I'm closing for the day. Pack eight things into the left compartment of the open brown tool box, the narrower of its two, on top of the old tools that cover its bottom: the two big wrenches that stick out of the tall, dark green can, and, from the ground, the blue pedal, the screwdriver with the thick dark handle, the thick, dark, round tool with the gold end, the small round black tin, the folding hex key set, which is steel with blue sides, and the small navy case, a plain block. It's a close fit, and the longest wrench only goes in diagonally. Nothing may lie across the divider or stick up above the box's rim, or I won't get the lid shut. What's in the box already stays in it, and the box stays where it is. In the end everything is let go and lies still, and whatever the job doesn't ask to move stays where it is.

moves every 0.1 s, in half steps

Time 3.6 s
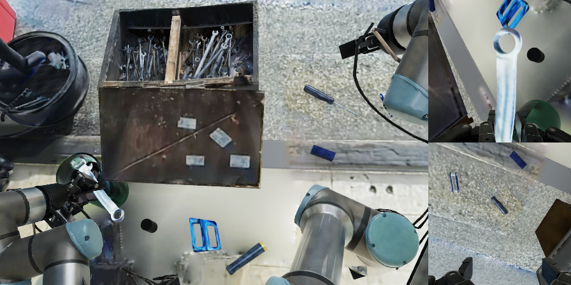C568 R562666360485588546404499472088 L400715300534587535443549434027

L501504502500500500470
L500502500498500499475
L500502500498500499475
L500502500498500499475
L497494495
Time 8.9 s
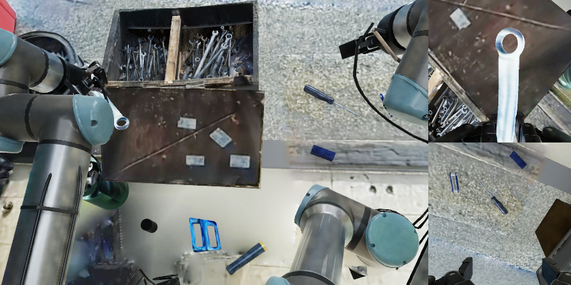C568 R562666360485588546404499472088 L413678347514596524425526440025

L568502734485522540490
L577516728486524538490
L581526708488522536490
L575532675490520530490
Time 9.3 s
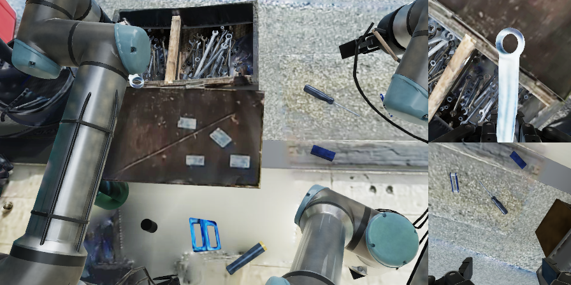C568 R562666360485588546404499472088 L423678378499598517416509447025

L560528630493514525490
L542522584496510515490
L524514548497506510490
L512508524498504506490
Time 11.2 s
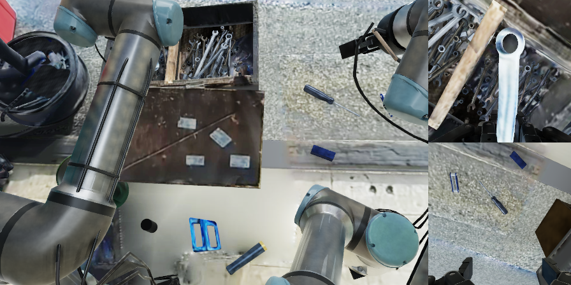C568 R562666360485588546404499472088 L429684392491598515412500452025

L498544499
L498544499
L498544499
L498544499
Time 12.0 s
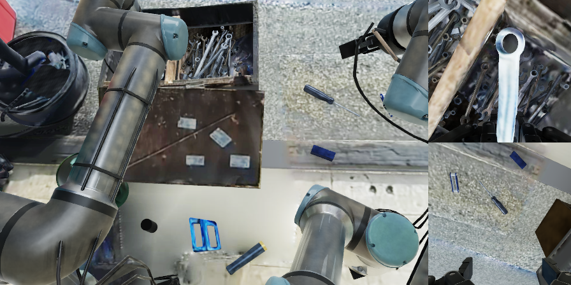C568 R562666360485588546404499472088 L429695392491598515413500452025

L496538499
L492532500500502500490
L490528499
L488522499500506500490
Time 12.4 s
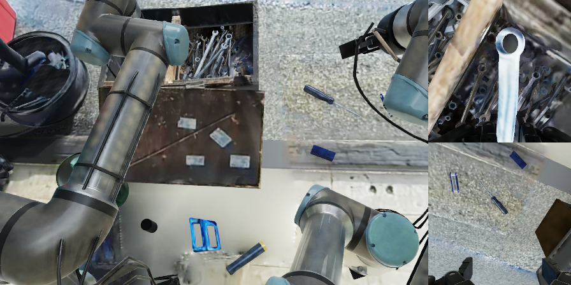C568 R562666360485588546404499472088 L429699392491598515412500452025

L487520501500506500490
L490516499
L492512500
L494508498501502498514
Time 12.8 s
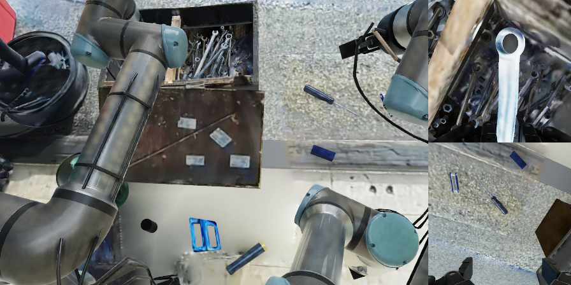C568 R562666360485588546404499472088 L427701392491598515411499454025

L496506499500502500513
L496504499500500500513
L498502499500500500513
L498502499500500500513
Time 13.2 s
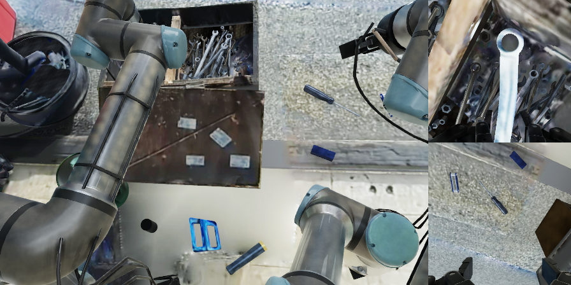C568 R562666360485588546404499472088 L427701392492598516411500455038

hold
L498492499
L498484499
L498472499
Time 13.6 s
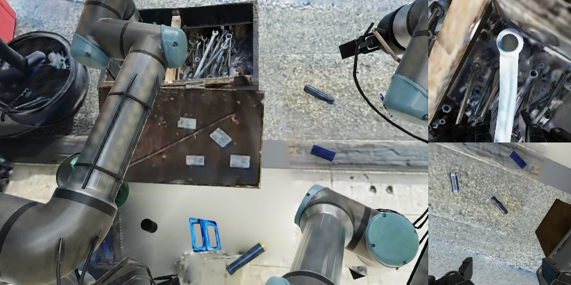C568 R562666360485588546404499472088 L427700392492598515411500455038

L498464499
L499460498
L499456498
L499454498
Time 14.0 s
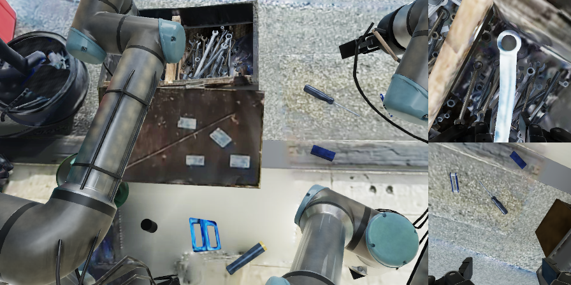C568 R562666360485588546404499472088 L427696392492598515411499455038

L499454498
L498454499
L498454499
L498454499
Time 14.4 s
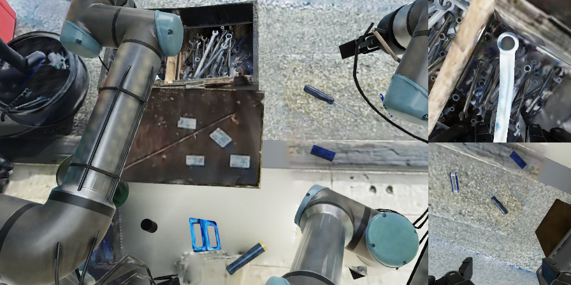C568 R562666360485588546404499472088 L427691392492598515411499455038

L499454498
L499454498500500500513
L499454498500500500513
L499464498500500500513
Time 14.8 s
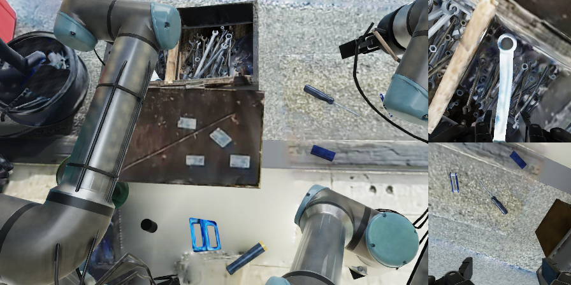C568 R562666360485588546404499472088 L427686392492598515411499455041

L498476499500500500513
L498486499500500500508
L498492499
hold
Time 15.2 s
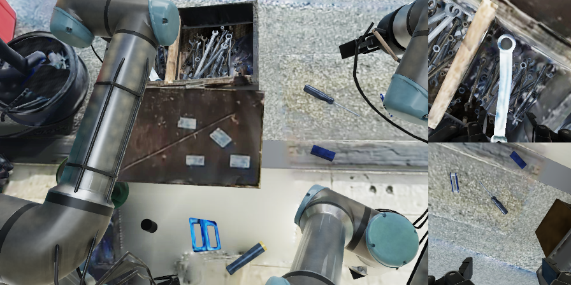C568 R562666360485588546404499472088 L427683392492598515411499455051

hold
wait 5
L490498477498504499500
L464488418494516500500
L429478334487532501500
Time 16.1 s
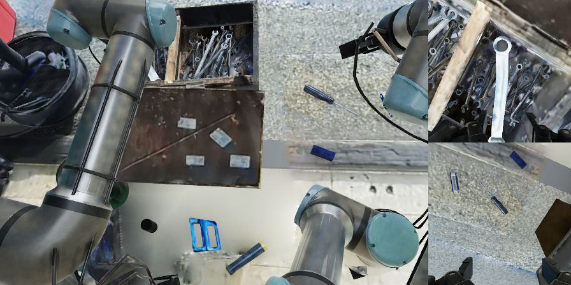C568 R562666360485588546404499472088 L425683388492599514410499457051

L401476252482548499500
L416482283484542500500
L410494250482546499500
L419508253482546497500
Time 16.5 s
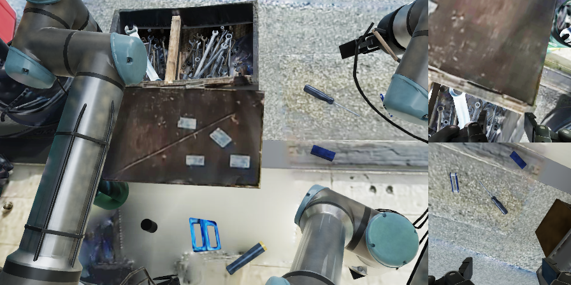C568 R562666360485588546404499472088 L414680361494599509403496474051

L438510305486536498500
L452514338488530497500
L472512397494520498500
L484508438496512499500
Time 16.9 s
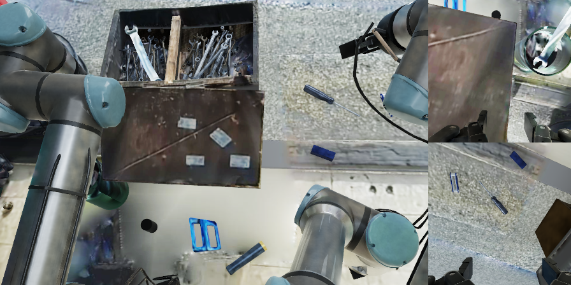C568 R562666360485588546404499472088 L408682341496600504401496487051

L493504465498506499500
L496502482
L498500491
L499500496
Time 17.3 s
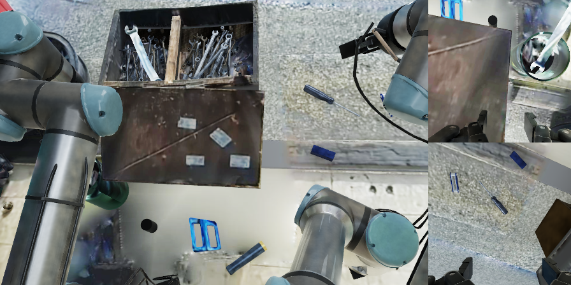C568 R562666360485588546404499472088 L407682338496600504401496489051

hold
L490504489500502500500
L468516465496508501500
L436532431494518500500
L403550391489528501500
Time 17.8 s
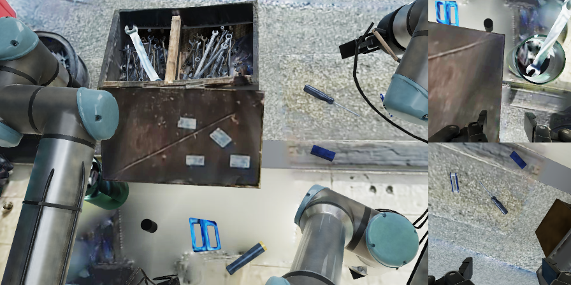C568 R562666360485588546404499472088 L403684334496600502400496493051

L380568352485538500500
L370582322484544500500
L374590307482546497500
L388592306483546495500
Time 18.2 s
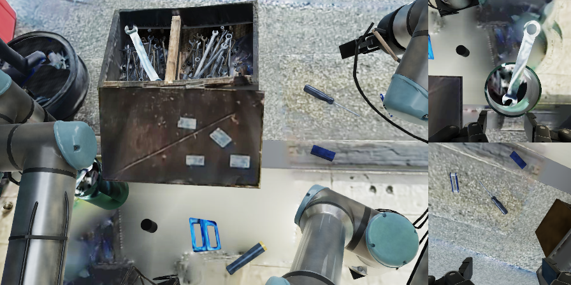C568 R562666360485588546404499472088 L388693314496600497401496510051

L410584325485540494500
L435566363489532495500
L460544409493520496500
L477526446494512498500
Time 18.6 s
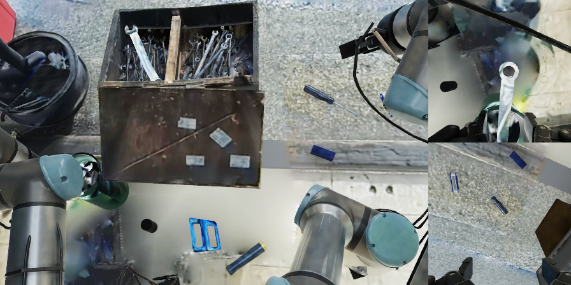C568 R562666360485588546404499472088 L379701297497600492403499524051

L489514472498506499500
L495508486
L498504493
hold
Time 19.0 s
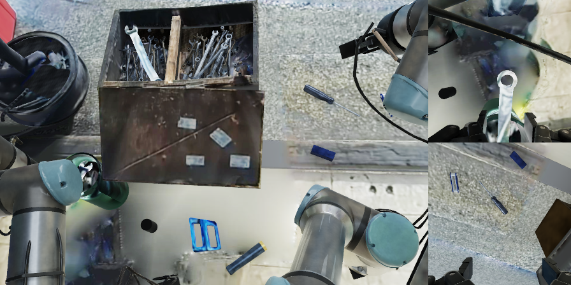C568 R562666360485588546404499472088 L378702294497600491403499526051

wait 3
L500510500
L500520500
L500530500
L499538502
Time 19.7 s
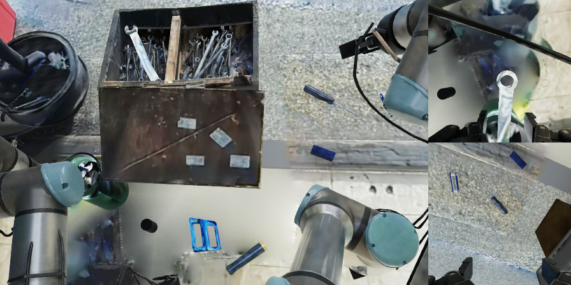C568 R562666360485588546404499472088 L378704294497600491403499526051

L498542501
L498544499
L498544499
L499542498
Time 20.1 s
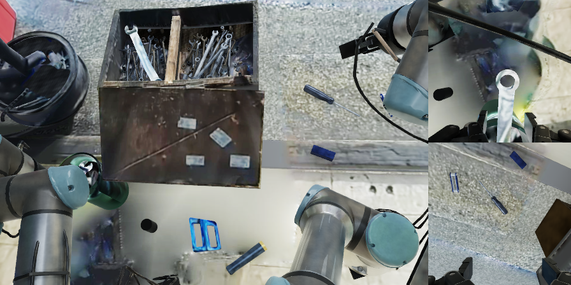C568 R562666360485588546404499472088 L378709294497600491403499526051

L499538498
L499532498
L501524498498498499460
L500518500498498499460
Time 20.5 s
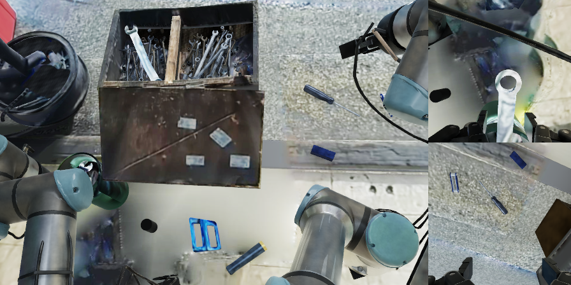C568 R562666360485588546404499472088 L378713294497600491403499526051

L500512500498498499460
L500508500
L500504500500500500460
L500502500500500500470
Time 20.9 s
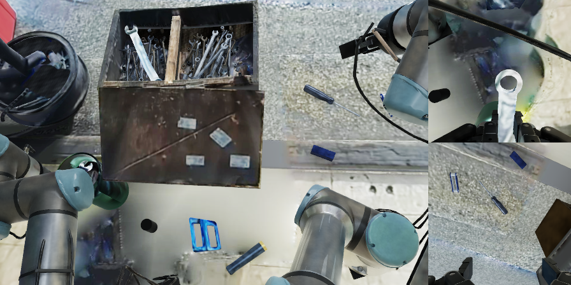C568 R562666360485588546404499472088 L378714294497600491403499525022

L500502500500500500478
L501502498500500500478
L501492498500500500478
L501482498
L501470498
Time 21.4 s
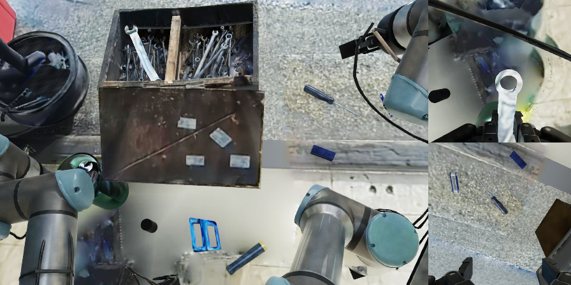C568 R562666360485588546404499472088 L378714294497600491403499525022

L500462500
L499456502
L499454502
L499452502
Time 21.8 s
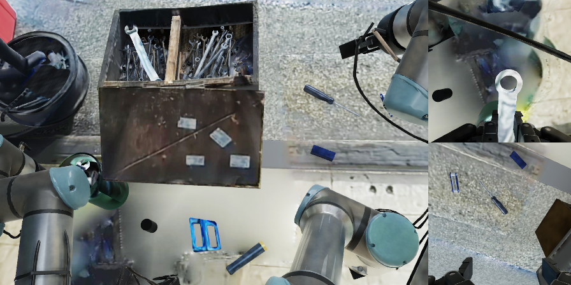C568 R562666360485588546404499472088 L378710294497600491403499525022

L499452502
L500452500
L500452500
L500462500
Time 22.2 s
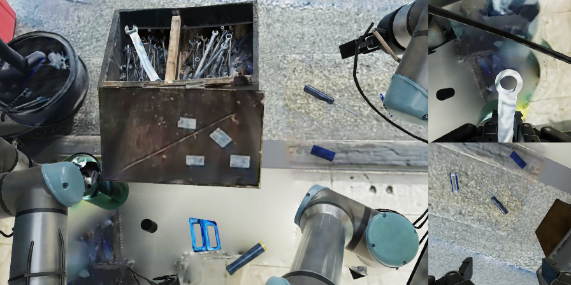C568 R562666360485588546404499472088 L378705294497600491403499525022

L500472500
L499482502
L499490502
L501494502
